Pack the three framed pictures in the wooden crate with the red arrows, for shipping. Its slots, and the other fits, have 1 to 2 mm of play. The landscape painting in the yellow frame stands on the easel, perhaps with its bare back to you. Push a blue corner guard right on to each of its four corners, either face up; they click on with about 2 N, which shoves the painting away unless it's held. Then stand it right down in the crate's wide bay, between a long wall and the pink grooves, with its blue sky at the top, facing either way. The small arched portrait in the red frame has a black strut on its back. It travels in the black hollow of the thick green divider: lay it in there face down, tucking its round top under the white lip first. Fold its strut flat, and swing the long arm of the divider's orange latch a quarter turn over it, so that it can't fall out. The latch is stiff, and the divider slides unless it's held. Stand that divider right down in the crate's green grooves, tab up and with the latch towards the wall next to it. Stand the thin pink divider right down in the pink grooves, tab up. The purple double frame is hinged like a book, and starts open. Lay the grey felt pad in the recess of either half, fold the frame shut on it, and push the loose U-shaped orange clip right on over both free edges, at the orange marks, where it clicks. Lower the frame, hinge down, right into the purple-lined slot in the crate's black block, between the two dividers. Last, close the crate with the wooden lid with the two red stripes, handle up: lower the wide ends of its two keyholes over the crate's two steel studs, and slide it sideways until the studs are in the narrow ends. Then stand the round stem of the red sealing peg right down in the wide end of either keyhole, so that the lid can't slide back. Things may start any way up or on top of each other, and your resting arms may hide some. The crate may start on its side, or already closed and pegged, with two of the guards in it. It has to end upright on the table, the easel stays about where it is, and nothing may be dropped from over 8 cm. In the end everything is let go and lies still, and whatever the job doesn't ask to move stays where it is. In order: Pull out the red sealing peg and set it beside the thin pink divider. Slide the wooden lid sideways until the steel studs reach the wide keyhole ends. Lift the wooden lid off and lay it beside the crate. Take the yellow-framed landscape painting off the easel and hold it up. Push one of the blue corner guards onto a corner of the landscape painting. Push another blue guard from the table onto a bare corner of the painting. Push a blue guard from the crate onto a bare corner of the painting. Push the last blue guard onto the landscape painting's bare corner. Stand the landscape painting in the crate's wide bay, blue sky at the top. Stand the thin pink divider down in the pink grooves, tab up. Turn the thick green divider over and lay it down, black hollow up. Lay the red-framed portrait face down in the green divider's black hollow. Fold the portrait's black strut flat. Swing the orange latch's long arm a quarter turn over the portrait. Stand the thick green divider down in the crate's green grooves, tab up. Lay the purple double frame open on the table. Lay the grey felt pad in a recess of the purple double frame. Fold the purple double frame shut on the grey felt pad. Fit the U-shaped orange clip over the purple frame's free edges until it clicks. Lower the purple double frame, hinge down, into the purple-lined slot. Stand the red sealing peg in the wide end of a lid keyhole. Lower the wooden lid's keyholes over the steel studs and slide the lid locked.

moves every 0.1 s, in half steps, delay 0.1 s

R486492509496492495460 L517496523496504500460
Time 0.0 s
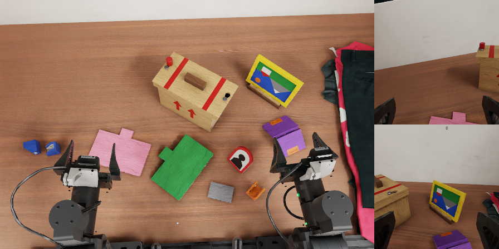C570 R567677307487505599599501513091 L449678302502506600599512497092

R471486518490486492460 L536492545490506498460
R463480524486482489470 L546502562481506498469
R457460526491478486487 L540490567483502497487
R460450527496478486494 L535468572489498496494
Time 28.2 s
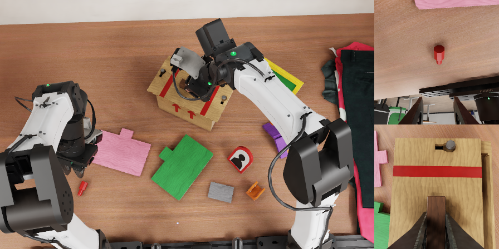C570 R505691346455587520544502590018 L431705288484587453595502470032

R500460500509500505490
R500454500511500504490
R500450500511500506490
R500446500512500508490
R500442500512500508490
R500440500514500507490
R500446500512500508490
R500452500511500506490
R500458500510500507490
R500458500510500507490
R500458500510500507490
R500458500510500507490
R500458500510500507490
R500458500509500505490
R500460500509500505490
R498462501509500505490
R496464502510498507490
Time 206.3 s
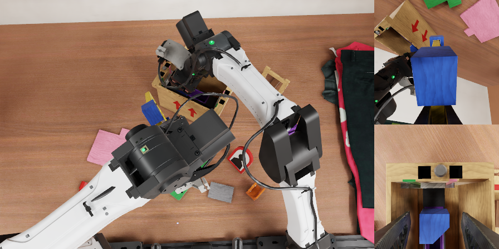C570 R498696355462590521548500588056 L492653301487580559414520454012

R504524494
R504522494
R506522493
R504516494
R503508497
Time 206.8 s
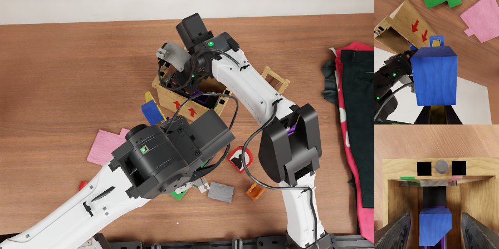C570 R499699354463591520549500587056 L492653301487580559414520454012

hold
hold
hold
R500500500503500501460 L511500519503504503490
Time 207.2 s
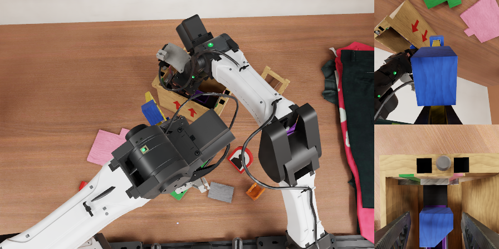C570 R499699354464591519549501587056 L492653301487580559414520454012

R500498500503500501460 L523500540507510506490
R502496499500500500466 L534502550509514509490
R502496499500498500466 L538506553507518515490
R507468510506500504466 L526502537506514513490
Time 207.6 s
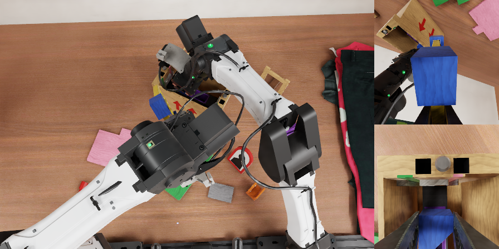C570 R499700354464591520549500587035 L497654305490578561412521458012

R512440521510504508490 L512494525506508508490
R513428518510504508490 L503486516506502504490
R509414515510504508490 L501486517506500504490
R515396517505512515490 L502486514505500502490
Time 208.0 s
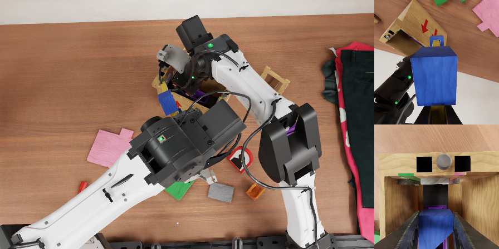C570 R499700353464592519549501587035 L499655307490578562409518463012

R521382521504520522490 L502486514505500502490
R528400518494530529490 L501488513
R534420511486536533490 L501490511
R528426507481538535490 L503494505
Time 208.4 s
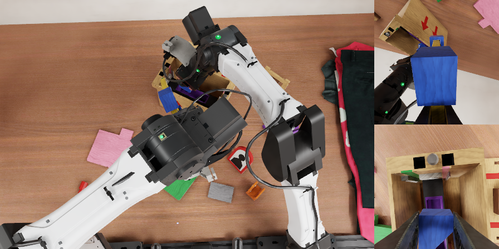C570 R503693354461590517558510581035 L499654308489577563409517463012

R524432500479538536490 L503496503
R519436498475538536490
R516436497475538536490
R511422506478538539490
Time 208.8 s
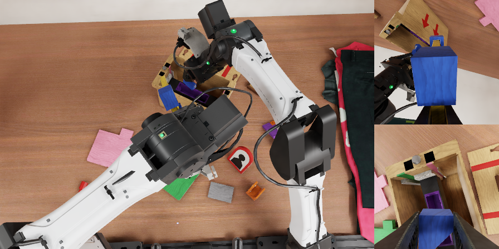C570 R506690354454587514569526567035 L499653309489577563409517463012

R507406510481538540490
R504414509478536539490
R502424510475536536490
R501430511470536536490
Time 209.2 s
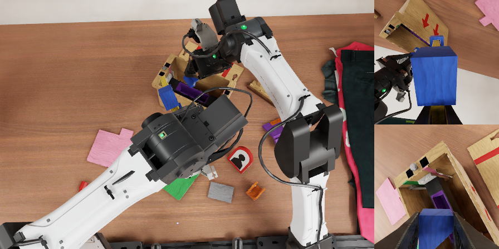C570 R507687355444582511576546545035 L499653309489577563409517463012

R499438512469536534490
R494442511468534535490
R493448510465534534490
R488446512465532534490
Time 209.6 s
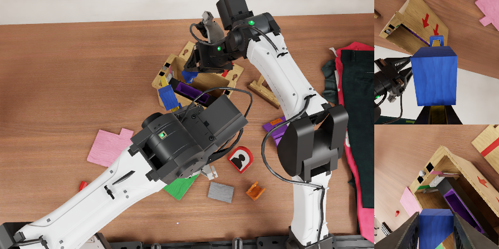C570 R505682355435576508575562522035 L499653309489577563409517463012

R487450515464532532490
R484452514461530531490
R484458512459530530490
R471460505457526531490
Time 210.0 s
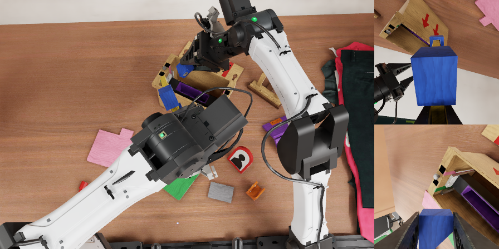C570 R502677355428569505569573499035 L499653309489577563409517463012

R459458497456524529490
R455456499456522529490
R457452502458522528490
R452454500455522527490
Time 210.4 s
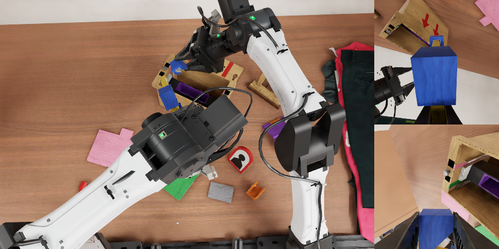C570 R499675355422563501560576475035 L499653309489577563409517463012

R451454499455520527490
R452458496454518525490
R456462492455516523490
R464466493463512519490
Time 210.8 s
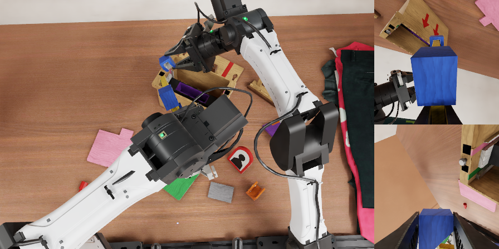C570 R492672354416554498549573452035 L499653309489577563409517463012

R477474489474508514490
R487482486481504511490
R494490483485502507490
R496486478488502508490
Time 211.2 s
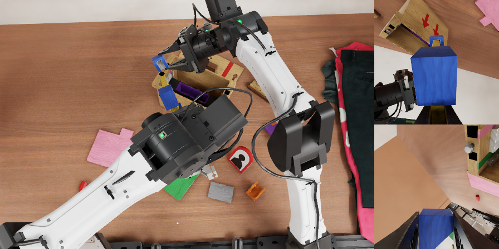C570 R489672353414550495543567439035 L499653309489577563409517463012

R496476478493500508490
R499464474495500509490
R499446478502500510490
R500440485507498510490
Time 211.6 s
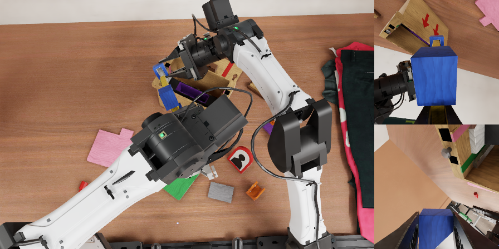C570 R488677351414551493542561433035 L499653309489577563409517463012

R499440487509498509490
R498442490509498509490
R498444490509498509490
R498444490509496509490
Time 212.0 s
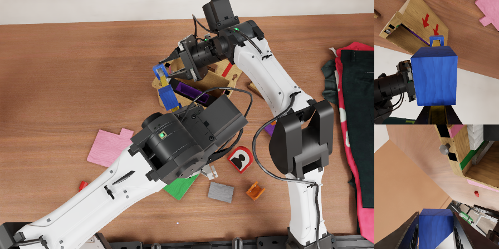C570 R488676350414550493541561432035 L499653309489577563409517463012

R498450492509496509490
R498468496507498506490
R499484498
R499494503
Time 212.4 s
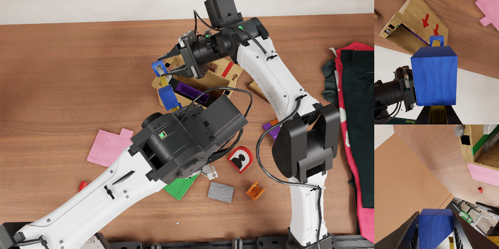C570 R488670349412548494540564435035 L499653309489577563409517463012

hold
hold
hold
hold
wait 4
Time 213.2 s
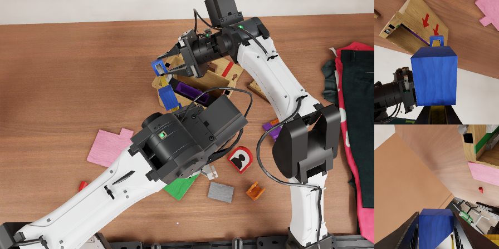C570 R488670349412547494540565435035 L499653309489577563409517463012

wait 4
R500504500
hold
hold
R500504500
R501504497
R502502495
R505504491499500503490
R505508487
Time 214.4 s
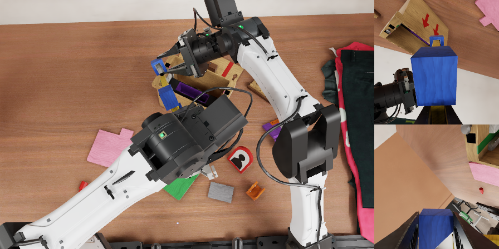C570 R488669350412547495539567437035 L499653309489577563409517463012

R508510479495502503490
R509504476495502503490
R512498473492502502490 L498500501
R511494471492500502490
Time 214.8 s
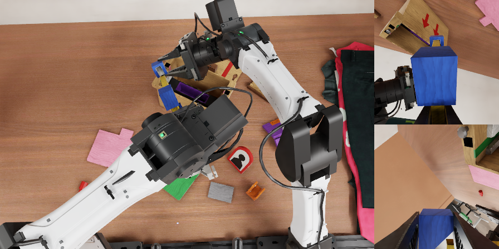C570 R488671348411546496538568438035 L499653309489577563409517463012

R511494466490500502490 L497500503503498501490
R511496462490498502490 L494498505
R511496457490498502490 L492498506
R511496457492498502490 L491498504
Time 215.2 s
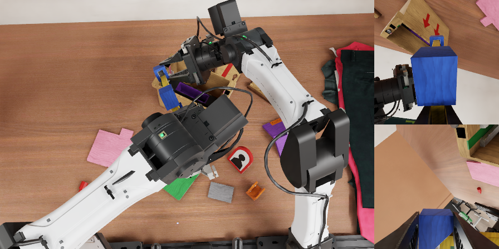C570 R490671345411546495538568437035 L499653309489577564409518463012

R509494454490498502490 L488496508503496503490
R508494455490498502490 L485494511506494504490
R505496463490498502490 L485494511506494504490
R501496469490496502490 L484494512507494506490
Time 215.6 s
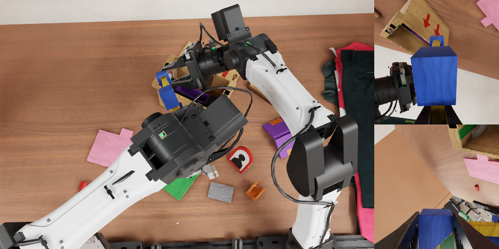C570 R491670342411546496538568437035 L499653309490577563409518463012

R498494468488494503490 L482492513507494506490
R498496472489496505490 L485494509506496504490
R501496478491498504490 L489498505503498503490
R502498481492498502490 L494500501502498504490
R505498487492500502490 L497502497501500502490
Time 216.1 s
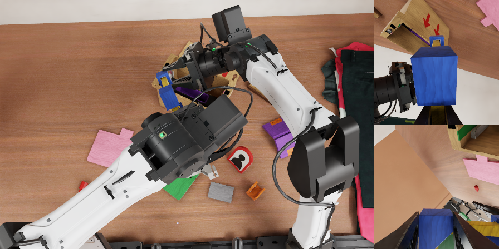C570 R491670342411546496538568438035 L499653309490577563409518463012

R505498487492500502490
R504498485492500502490 L497502499
R504498485492500502490 L496502500
R504498485492500502490 L496502500
R504498485492500502490 L496502500
R504498485492500502490 L496502500
R502498486492500502490 L496502500
R503496488493498503490 L494500501
R501494488495498504490 L492500502
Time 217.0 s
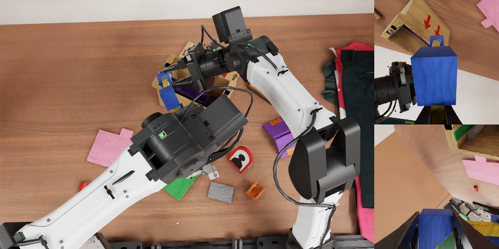C570 R492671341412547497538567437035 L500653309490577563409519463012

R499494489495498504490 L492500502
R498492492495496504490 L494500501
R497492493498496505490 L492498502
R496490495 L493498503
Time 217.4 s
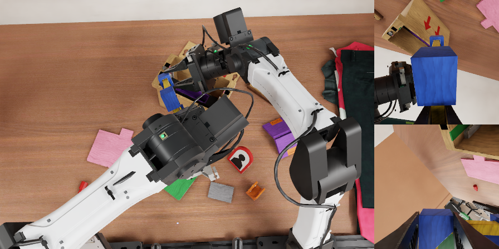C570 R492671341412547496538566435035 L500654308490577563409518463012

R496492495 L493498503
R496492495 L495500504
R498492496 L495500504
R497494497 L495500504
R497494497 L495500504
R497494497 L495500504
R498494496 L495500504
R498494496 L495500504
R497494497 L495500504
R497494497 L495500504
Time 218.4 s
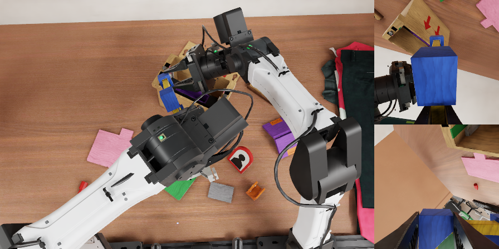C570 R492671340411546496538566435035 L500653308491577563409519464012

R497494497 L495500504
R497494497 L495500504
R506496504498500501490 L495500504
R516496510498504501490 L495500504
R512494501496502502490 L490498511503496503490
R509496491491500500490 L482494517507492506490
R507496486491500500490 L480494518507490506490
R505492482494498501490 L478492519507488506490
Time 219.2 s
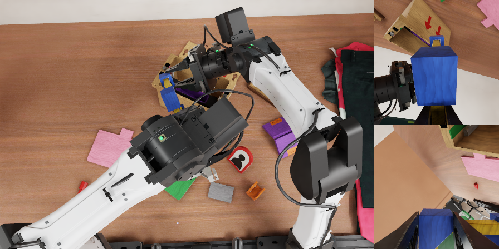C570 R493671340411546495537565434035 L500653308491577563408519465012

R499494489495494503490 L475490523510488507490
R496494495495490503490 L472490526510486507490
R494492496495488504490 L471488527510486508490
R490492498496486506490 L471490527510486508490
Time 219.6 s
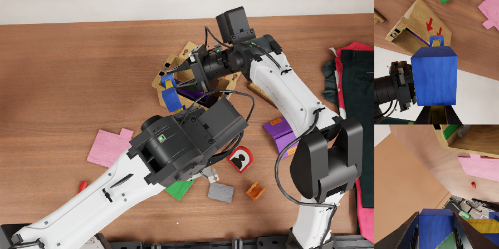C570 R494671340413548494539563433035 L501653308493577563408519466012

R485494483497492508490 L470492525510486508490
R481492469499498507490 L470492525510486508490
R484498466496504506490 L472494524509486509490
R489496466494510501490 L473492523508486507490
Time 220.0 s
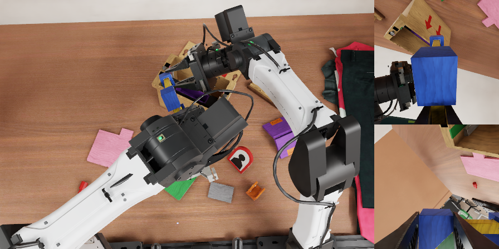C570 R493671341411546496537567435035 L500653308491577564408519465012

R493496479491504500490 L475490523510486507490
R496498491489498501490 L476490524510486507490
R492492482490492502490 L476490524511486506490
R487486473491488504490 L474488525511484506490
